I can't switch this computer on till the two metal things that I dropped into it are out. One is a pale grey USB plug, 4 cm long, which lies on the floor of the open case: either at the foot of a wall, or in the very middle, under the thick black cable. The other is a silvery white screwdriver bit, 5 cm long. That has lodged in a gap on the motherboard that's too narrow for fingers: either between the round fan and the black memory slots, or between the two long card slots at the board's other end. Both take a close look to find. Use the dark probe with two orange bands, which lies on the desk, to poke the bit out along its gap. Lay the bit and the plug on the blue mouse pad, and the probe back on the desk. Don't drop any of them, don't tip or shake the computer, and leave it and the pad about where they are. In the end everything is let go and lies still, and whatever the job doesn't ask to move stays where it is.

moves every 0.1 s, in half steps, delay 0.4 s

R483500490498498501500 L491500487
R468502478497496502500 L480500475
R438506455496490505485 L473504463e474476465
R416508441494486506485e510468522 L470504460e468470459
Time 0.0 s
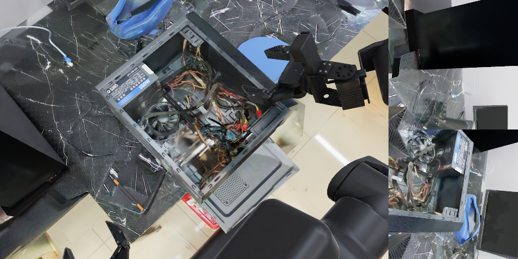C572 R532685353431557545554498584108e631685295 L429719259445525580583501556109e515695139

R400510423493484507474e505460540 L471506457
R397518415492484506481 L471506457
R394516408492484506473 L476504465
R395512409493484504481 L481504472e484480480
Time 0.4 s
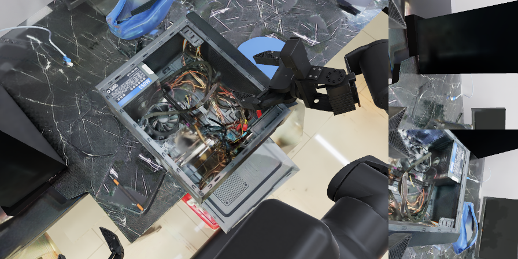C572 R523685347427555541550502586102e631682298 L425718255445525580583501556109e513693136

R397514405493484504470 L490502485e482482481
R402514405495488503478 L497506492
R404516398497490502469e369572550
R396512389498492504478e336620519
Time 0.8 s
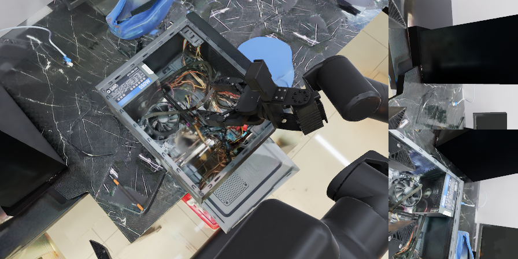C572 R501686331421552531542509590073e628676308 L420718248445525580583501556109e511689132

R402512388497492507486
R421520401499498503495
R442528418 Le490494492
R453526430498500501500 Le490494492
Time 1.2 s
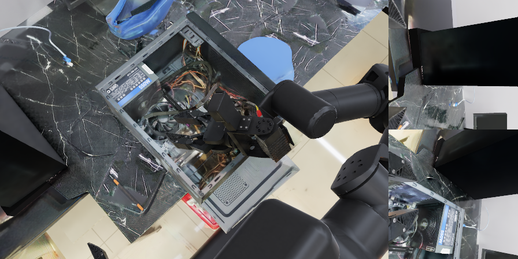C572 R483691313419552526537513592040e610678320 L419718246445525580583501556109e509687130

R471520457
R481516465499500498500
R491510487
R496504493
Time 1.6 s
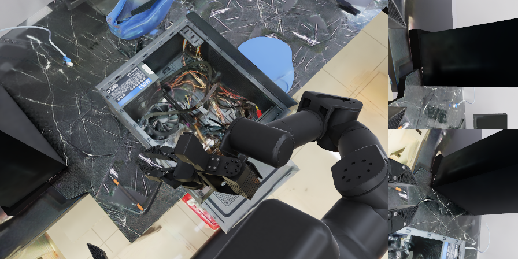C572 R468694296417550526537513592031e586695316 L419718246445525580583502556109e508687130

hold
hold
R495504486503500505500
R491508472507498510500
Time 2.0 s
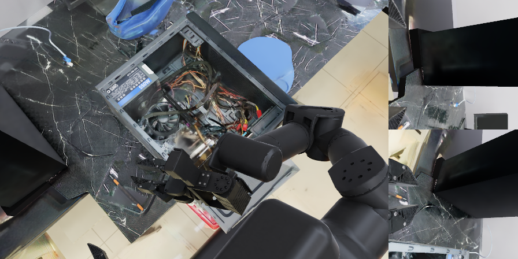C572 R465697291418551526538513592031e580700311 L419719246445525580583502556109e508687129

R488518443506494513500
R485524435508496516500
R486536432508502512500
R488544436506506506500e496540430
R489554447502514499500e486540418
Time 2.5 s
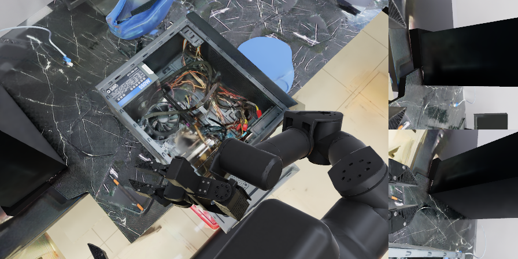C572 R463697288415544529537511592031e580702308 L419719246445525580583501556109e508687129

R491562458499522496500
R492576474498528489500
R492588484496530483500
R492594498495528482500e481520411
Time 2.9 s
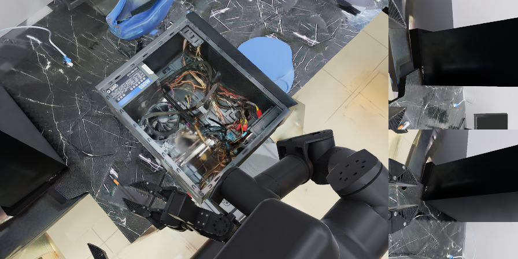C572 R459703278413535536541507591031e580709296 L419719246445525580583502556109e508687129

R492598503493524483500e488514419
R498590508493520486500
R497574509495514489500
R497550509498510494500
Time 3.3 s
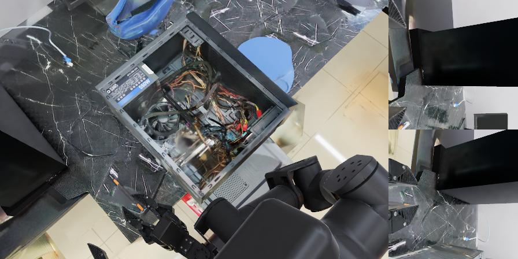C572 R457718275426541553559504581031e575714281 L419719246445525580583502556109e508687129

R497534507499506496500
R499516503
R501504502
hold
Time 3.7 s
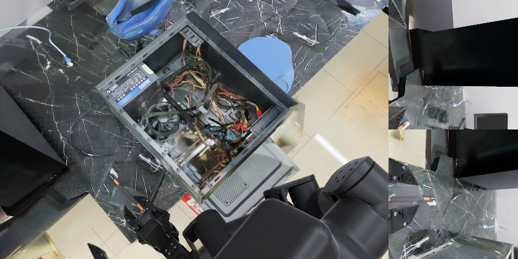C572 R456734276437549560569500572031e573716270 L419719246445525580583502556109e508687129

hold
R497518502
R495534503
R498550504500500500495
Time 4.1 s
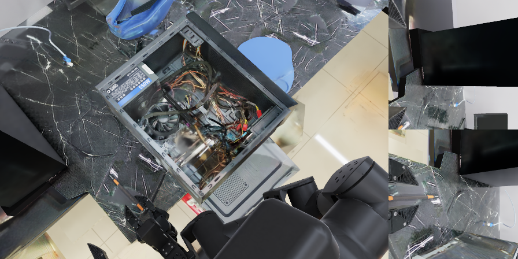C572 R456737277439550561570499571031e572716269 L419719246445525580583502556109e508687129

R498556504
R501548502
R502534499
R501516497499500498473
R502506499499500498474
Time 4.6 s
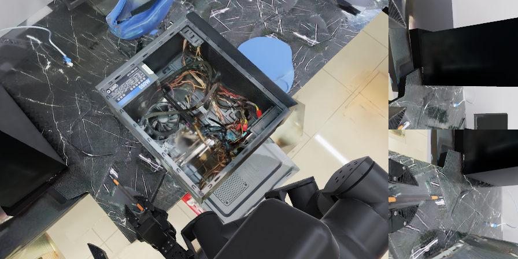C572 R455744278438549561570501571029e573716269 L419719246445525580583501556109e508687129

R500502500500500500483
R501502502500500500494
R501502502500500500494
R502502499500500500494
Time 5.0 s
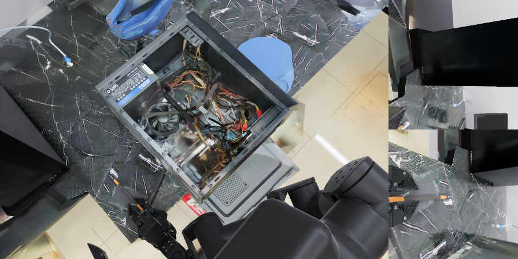C572 R455749278438550561570500571012e573716269 L419719246445525580583501556109e508687129

R502502499
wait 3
R500480500
R502456499500498500494
R503408501505492504494
R507376503509488506494
R511356505513482508494
R513352505516476509494
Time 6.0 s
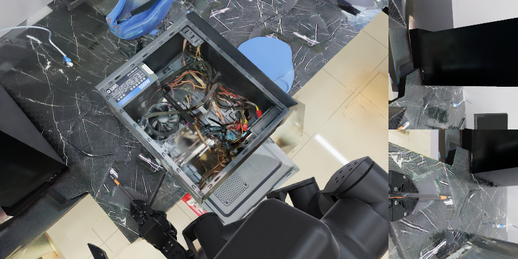C572 R455748277438551560570500572007e574716269 L419719246445525580583501556109e508687129

R518360512519470511494e515492548
R520370515521464513494e523488555
R524398518520464508494
R522414521522462507494
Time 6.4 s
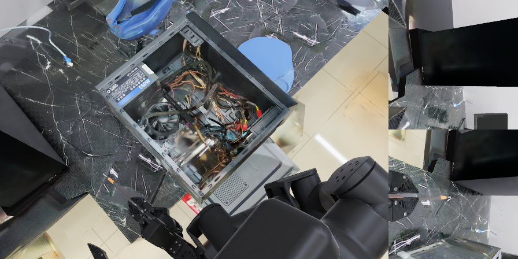C572 R458725277431546556561495579007e575715276 L419719246445525580583501556109e508687129

R514436524524462503494
R509450528529462500494
R500464524535462495494
R495472525544462494494
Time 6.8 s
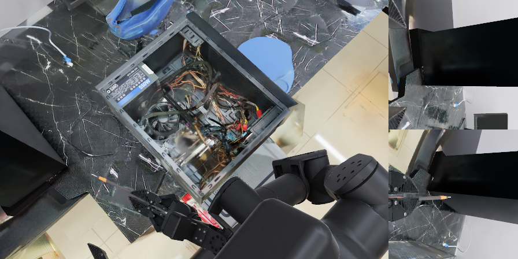C572 R462703278415535540538487592007e579712289 L419719246445525580583501556109e508687129

R489478519553462493494
R484484516558462492494
R481486508559462494494
R483488507561464497494
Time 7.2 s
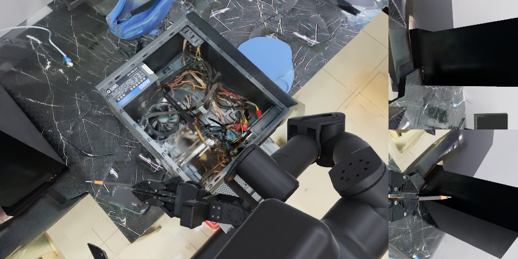C572 R464696281407532520508466594007e584699311 L419719246445525580583501556109e508687129

R485490503559464498494
R488490503559462498494
R492486506559462498494
R496486508558462500494
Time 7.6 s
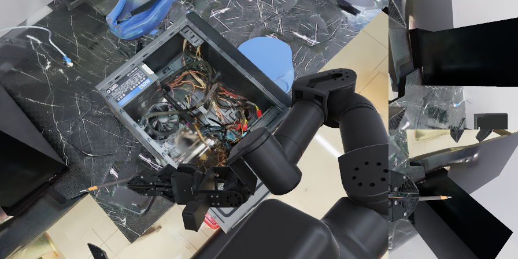C572 R460694284405531507482432571007e583679329 L419719246445525580583501556109e508687129

R498480508555460499494
R502478513557462498494
R505470518556462501494
R510468515555458499494
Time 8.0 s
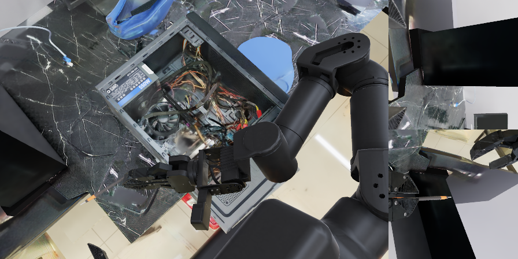C572 R458692283406532493467410530007e584657338 L419719246445525580583501556109e508687129

R516460520554458497494
R518452524552458499494
R527448525552456499494
R532444529551456497494
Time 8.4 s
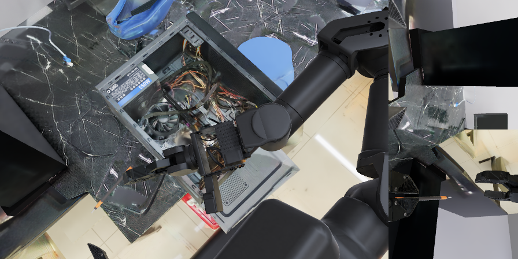C572 R460688283411540478464408482007e589641339 L419719246445525580583501556109e508687129

R540440531548454496494
R546442532547454495494
R550448534547452490494
R554452533545452489494
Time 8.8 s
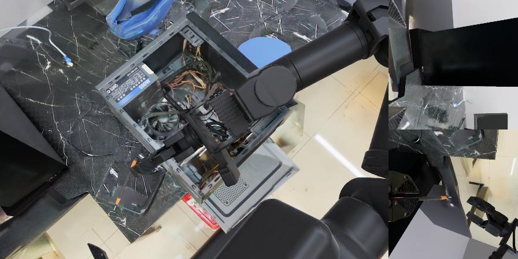C572 R466681286423554466474425440007e594629337 L419719246445525580583501556109e508687129

R554464536547452487494e457452490
R554476533546452486494e454460490
R550494527544454487494
R548510525547454487494
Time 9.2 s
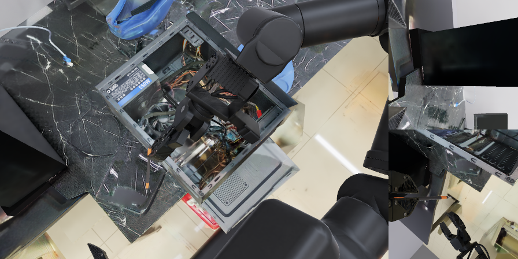C572 R478673293441571462497451413007e591618335 L419719246445525580583501556109e508687129

R542534520545456489494
R535556513542458491494
R527584504530466491494
R517600496524472493494e483516507
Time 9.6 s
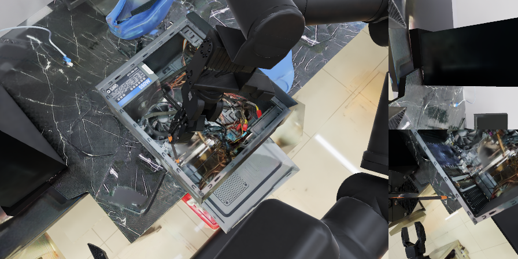C572 R490671301461588473525482405007e583610333 L419719246445525580583501556109e508687129

R508616490515480494494e477522508
R505624487511486495494
R503612486504494495494
R503594483
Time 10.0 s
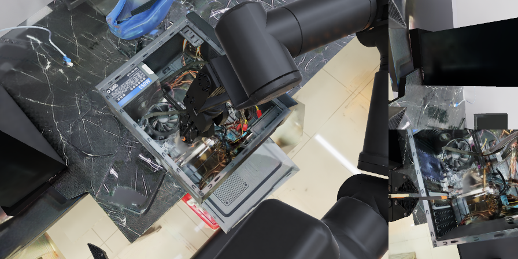C572 R495684305471595490548506413007e578612334 L419719246445525580583501556109e508687129

R502564489
R506544491
R502520496
R502508496
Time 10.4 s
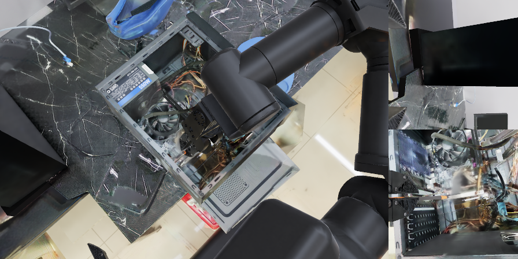C572 R495706304473596495555511417007e573618336 L419719246445525580583501556109e508687129

hold
hold
hold
hold
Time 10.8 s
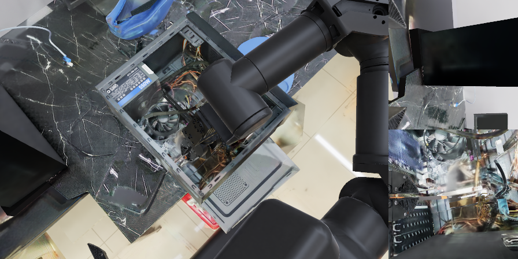C572 R495714303475597495555510417007e572622337 L419719246445525580583501556109e508687129

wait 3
R499512496
R500524493
R506528494
R506526498
R508516504
R511508509
R509502506
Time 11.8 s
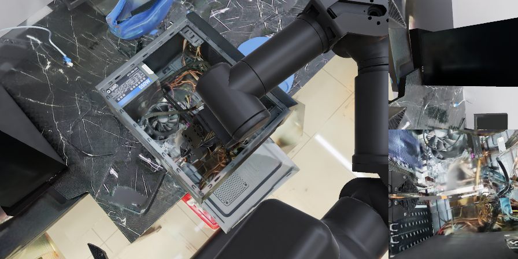C572 R495717302474596495555510417007e571623338 L419719246445525580583501556109e508687129

R506500501
hold
hold
hold
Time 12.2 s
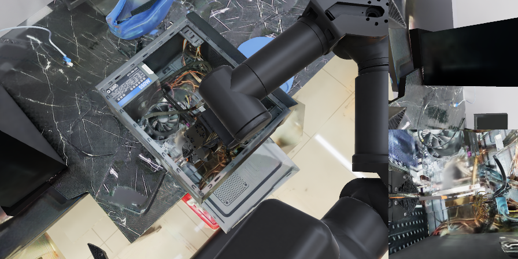C572 R496719303474596495555510417007e572625338 L419719246445525580583501556109e508687129

R509502506501500497494
R517502510
R520500518
R522500521
R524500525
R525500526
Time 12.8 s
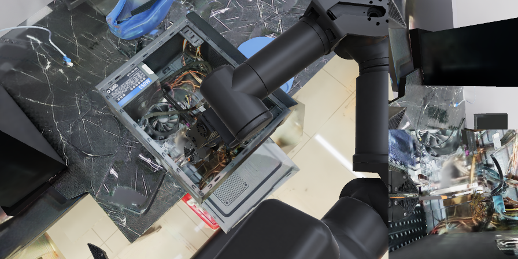C572 R498720304475597494556509417007e573625338 L419719246445525580583501556109e508687129

R525498526
R525498526
R521500524
R519500521
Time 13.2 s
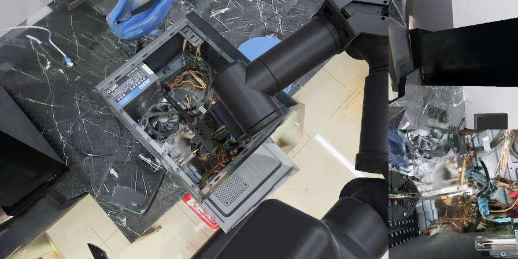C572 R502720308475597494556509418007e579626338 L419719246445525580583501556109e508687129

R512498511
R503498505
R495484496
R490468490
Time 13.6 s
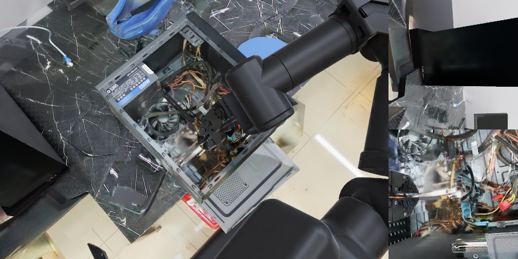C572 R507720313476597495556509417007e586627338 L419719246445525580583501556109e508687129

R477436484
R471416479
R462406480
R464408479
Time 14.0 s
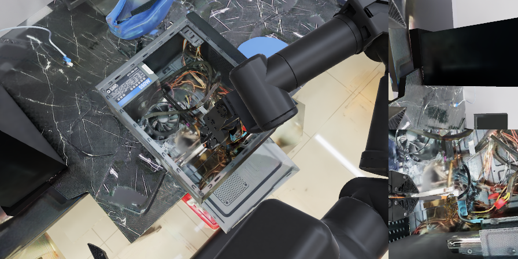C572 R508718312476597494556509417007e587626338 L419719246445525580583501556109e508687129

R470422484
R475434488
R482454491e488456482
R485468496e492460481
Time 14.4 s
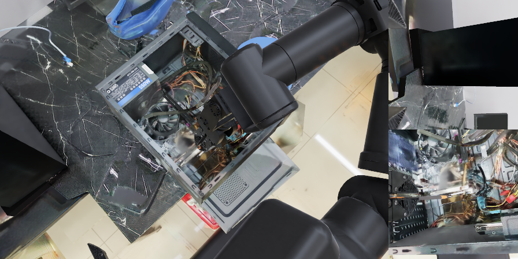C572 R504703307477597493556508417007e582618336 L419719246445525580583501556109e508687129

R496484501
R498494501
hold
hold
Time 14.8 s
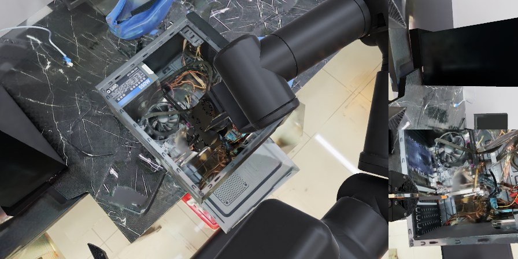C572 R500691304476597494556509417007e578609333 L419719246445525580583501556109e508687129

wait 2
R494514499
R491532497
R489564491
R487588487
R493596486
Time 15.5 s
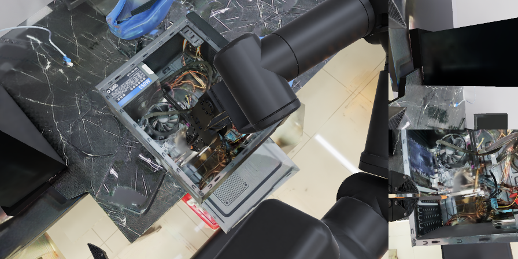C572 R499690304475597495556510417007e578608332 L419719246445525580583501556109e508687129

R494594487501500497494
R499578491
R504564495
R507542503
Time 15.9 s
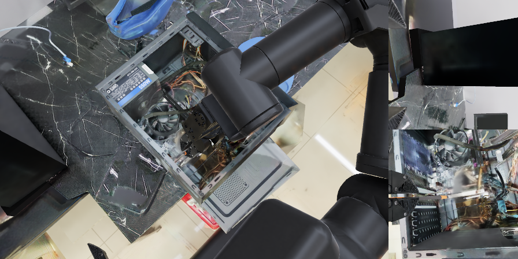C572 R495703303474597496555511417007e573612334 L419719246445525580583501556109e508687129

R513526505
R514512510
R516506509
R511502505
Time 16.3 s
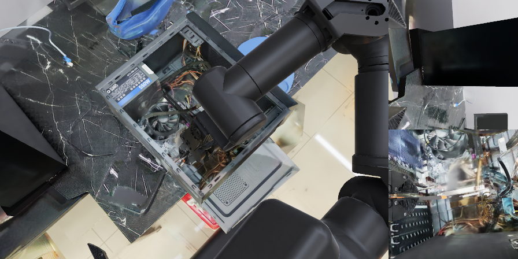C572 R494717302475597496555511417007e569619336 L419719246445525580583501556109e508687129

R506502501
hold
hold
R507500507
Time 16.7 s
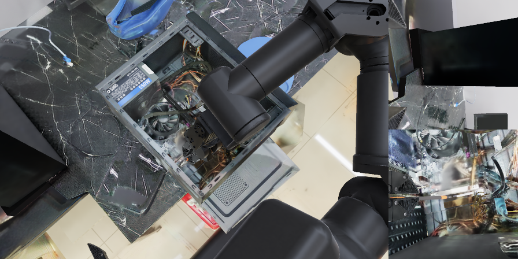C572 R497720304475597496555511417007e571621337 L419719246445525580583501556109e508687129

R512500514
R517500518
R520500518
R518500517
R518500517
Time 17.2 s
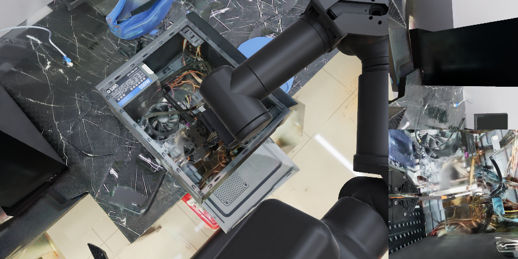C572 R498720304475597496555511417007e572621337 L419719246445525580583501556109e508687129

R511500509
R505500504
hold
hold
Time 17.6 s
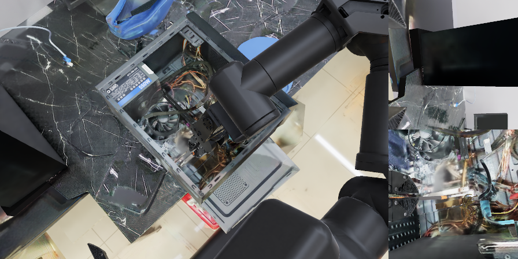C572 R501720308475597496555511417007e577622337 L419719246445525580583501556109e508687129

R508500509
R516500516
R521500520
R521500520499500498494
R520500518
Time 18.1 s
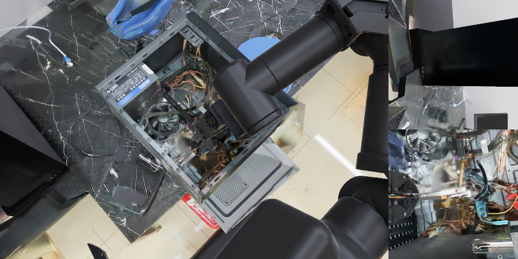C572 R502720309475597496555511417007e579622337 L419719246445525580583501556109e508687129

R518500517
R511500509
R505500504
R497484495
